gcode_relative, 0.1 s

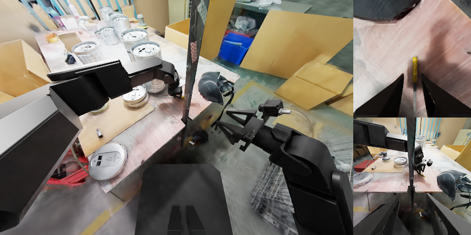R 373 -124 185, 71 63 -31, 66 -75 0, 54. L 632 13 29, 13 -31 -94, -99 5 -16, 38. Base. Camera 215 27 461, 51 1 -86, -1 -100 -1

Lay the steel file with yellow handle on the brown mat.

T1 G91 G1 X0.0 Y0.0 Z0.0 A0.0 B0.0 C0.0 S55.0
T2 G91 G1 X1.7 Y1.6 Z-1.9 A0.1 B-0.1 C0.3 S39.3
